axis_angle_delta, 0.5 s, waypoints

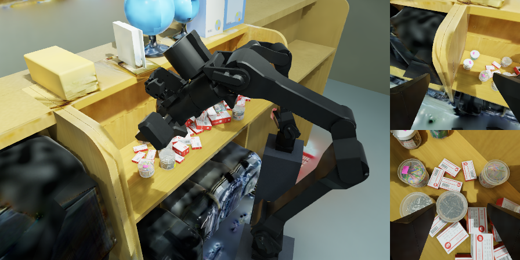R 412 -44 94, 45 25 -86, 52 -86 2, 70. L 297 241 345, 77 1 -64, 0 -100 -1, 86. Camera 35 667 697, 28 -75 -60, -94 -35 0

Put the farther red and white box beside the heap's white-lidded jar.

right position: -5.8 -9.2 -2.6; rotation: -0.27 0.84 -0.47 5.4; gripper: 6.9
left position: 0.0 0.0 0.0; rotation: 0.35 0.41 0.84 0.1
